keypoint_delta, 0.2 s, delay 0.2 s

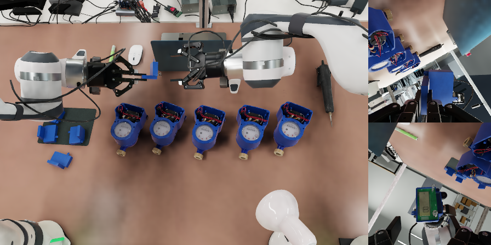R -71 677 508, -96 25 14, 0 49 -87, 74. L -170 703 494, 95 29 10, 5 -50 87, 11. Camera 957, -5 90 43, 100 5 0

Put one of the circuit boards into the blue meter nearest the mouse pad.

R496494503503495508499501501 L507487501502495494504484512
